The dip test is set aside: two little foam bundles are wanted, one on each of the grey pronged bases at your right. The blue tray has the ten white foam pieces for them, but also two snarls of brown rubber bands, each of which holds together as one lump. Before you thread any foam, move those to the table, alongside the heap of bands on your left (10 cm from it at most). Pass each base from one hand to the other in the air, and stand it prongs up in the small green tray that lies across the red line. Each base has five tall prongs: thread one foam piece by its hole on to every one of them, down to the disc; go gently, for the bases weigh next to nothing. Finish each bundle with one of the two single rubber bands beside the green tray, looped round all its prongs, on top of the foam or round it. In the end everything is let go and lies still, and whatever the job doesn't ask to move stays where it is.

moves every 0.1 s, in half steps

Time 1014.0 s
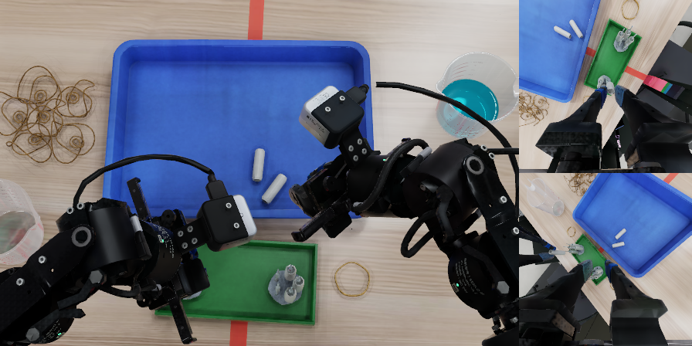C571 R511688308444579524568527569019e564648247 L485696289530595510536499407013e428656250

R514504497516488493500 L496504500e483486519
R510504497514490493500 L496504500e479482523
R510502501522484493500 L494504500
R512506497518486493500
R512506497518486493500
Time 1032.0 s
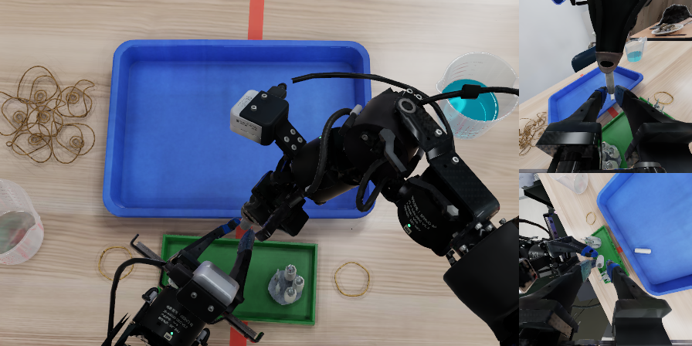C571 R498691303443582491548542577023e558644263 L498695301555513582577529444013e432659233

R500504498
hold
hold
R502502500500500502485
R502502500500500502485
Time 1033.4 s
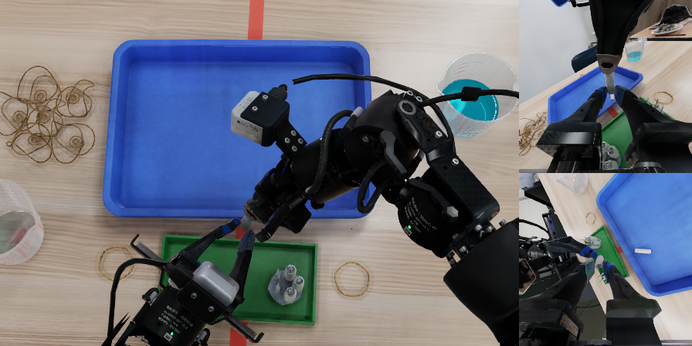C571 R498691303442581491548542577012e558644263 L498695301555513582577529444015e432659233

L500500500500500500508
hold
R502502504
R502502504
R502502504
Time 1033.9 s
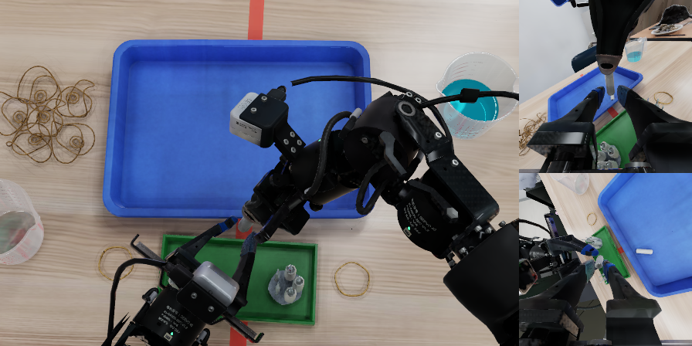C571 R497691302442581491547542577012e558644263 L498695301555513582577529444021e431659233

hold
L493498488
L485496477
R504488504 L472496472484498505500
R508478507 L462498474471498510500
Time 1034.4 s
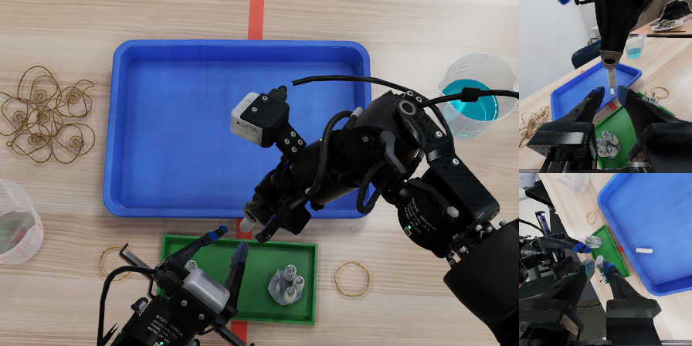C571 R498691302443581490547543577012e559643262 L495695298554520582577527443021e428657232

R516466497509498491500 L466490496468498508500
R521462485519496481500 L467490516466498508500e468480500
R518474465523492479500 L472490532468498508500e481488511
R511490451523492479500 L476492540470496508500
R508508439519492477500 L485498543471498510500
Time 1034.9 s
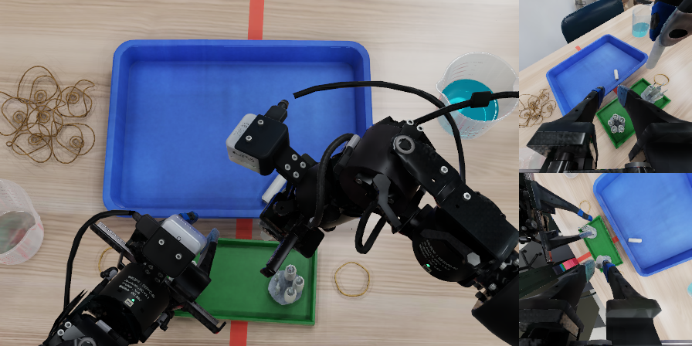C571 R503686296458591504550520584012e565641259 L487695303549550572577515438021e421653234

R506514440519492479500 L491498549471498510500
R505528450519492479500 L499502548470498508500
R503540458519492479500 L503504548470496508500
R498540474509496489500 L511512543469496510500
R493538486 L515516543469496510500
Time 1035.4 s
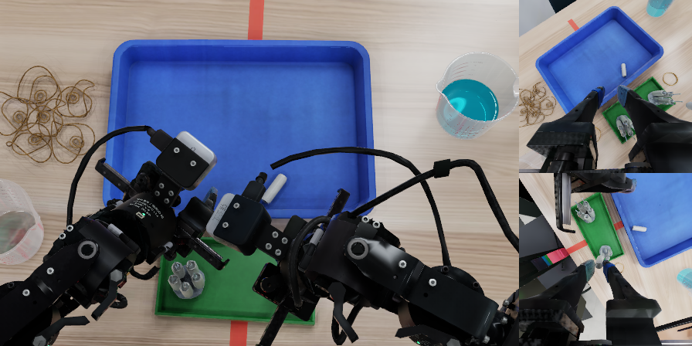C571 R505694287473595515547500588012e566643253 L487698314541573555578504438021e427656248

R496522498 L522518539468498508500
R498508496 L524520537467498510500
L526522528469498510500
L525518522476498507500
L521518511478498505500
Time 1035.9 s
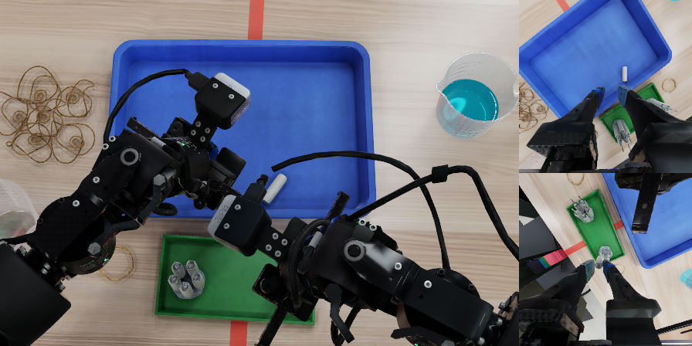C571 R505696287473595515548500588012e566643253 L492702322533587536580494440021e439656262

L512512505486498503500
L510510505490500503500
L510512501488500505500
L514510503488500505500
L514510503488500503500
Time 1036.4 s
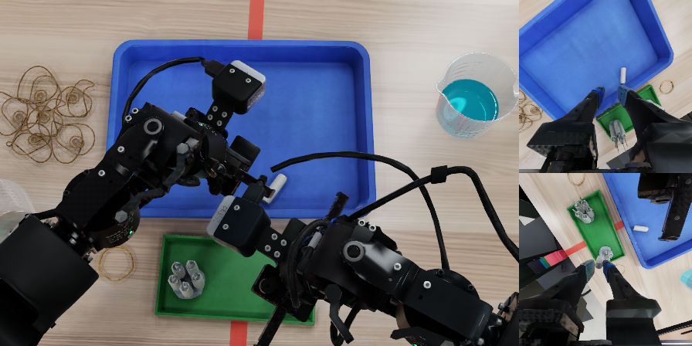C571 R504696287473595515548500588012e566643253 L495704324530591527581491442021e445655267

L512510503488500503500
L512510503488500503500
L510506501492500502500
L504504498
L500502496
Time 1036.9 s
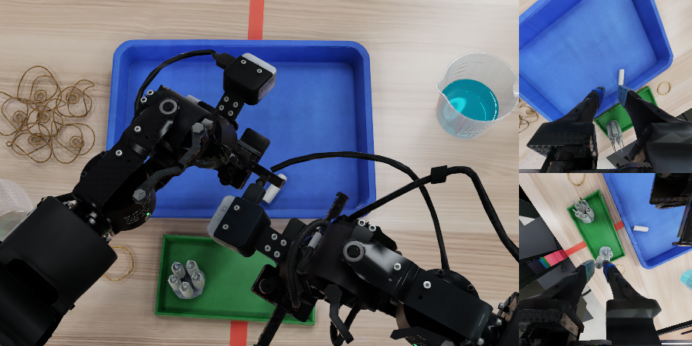C571 R504696287473595515548500588012e566643253 L497705324528593522582489443021e449653270

L500504496
L502502498
L500502498
L502502498
hold
R502500498
R502500496
R502506496
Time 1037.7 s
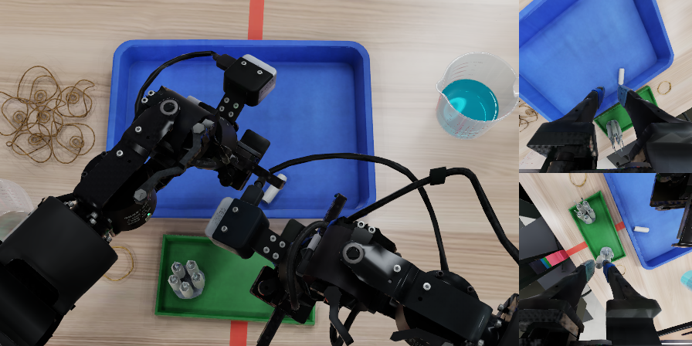C571 R504696287472595515547500588012e566643253 L497706324528594522582489443021e449654270

R502510498
R504508500
R506504502
R504502502
hold
R504502502
R504502500
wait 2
R504498500
R506498502
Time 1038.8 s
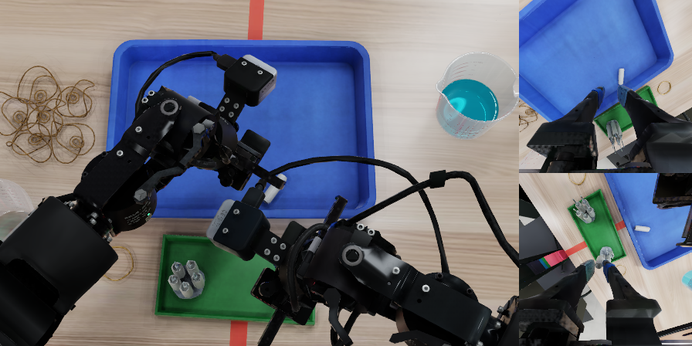C571 R504697287472595515548500588012e566644252 L497706324528594522582489443021e449654270

R506502502
R502506500
R500504500
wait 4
R500500498
R500502498
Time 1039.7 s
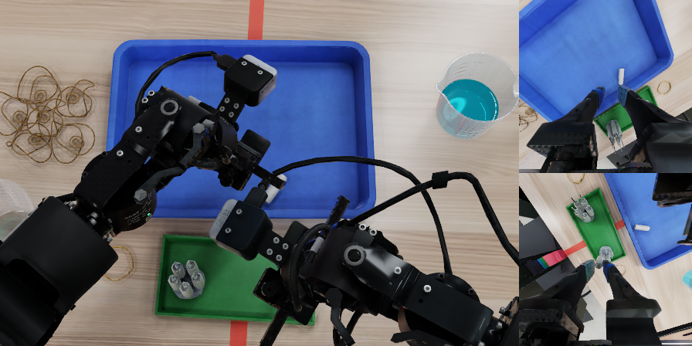C571 R505697287472595515548500588013e566644252 L497706324528594522582489443021e449654270

R498506498
R498506500
R500508500
R496508500
R496508500
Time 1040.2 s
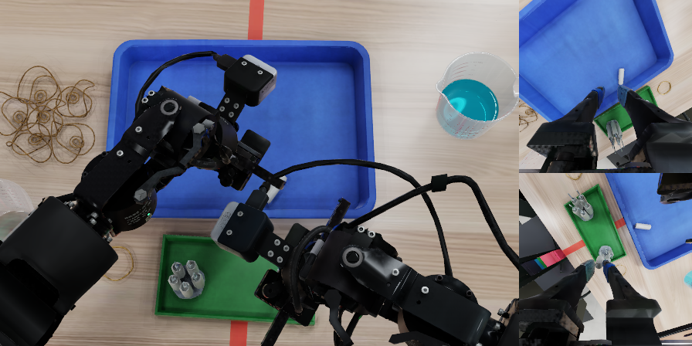C571 R505699287473595515548500588013e566644252 L497706324528594522582489443021e449654270

R496506500
R498506500
R498510498
R496510498
R496512498
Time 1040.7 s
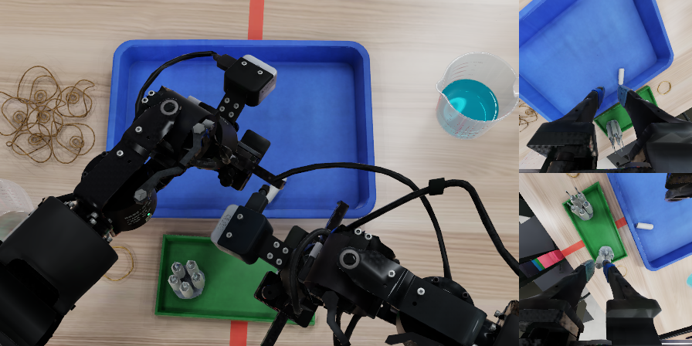C571 R505701287473595515548500588013e565645251 L497706324528594522582489443021e449654270

R496514500
R498510500e491512491
R498508500e491512491
R498510500
R500514502
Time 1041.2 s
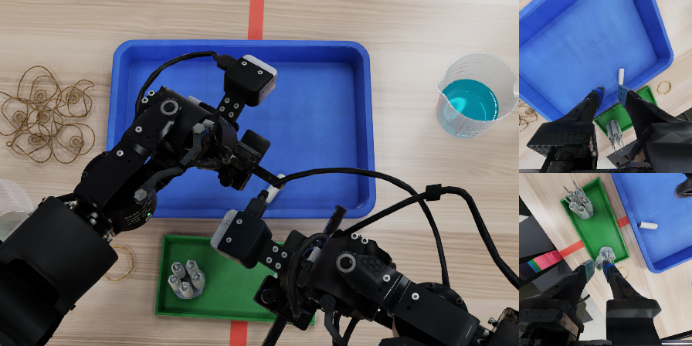C571 R505704286473595515548500588013e564646250 L497706324528594522582489443021e449654270

R498514502
R498508502
hold
hold
hold
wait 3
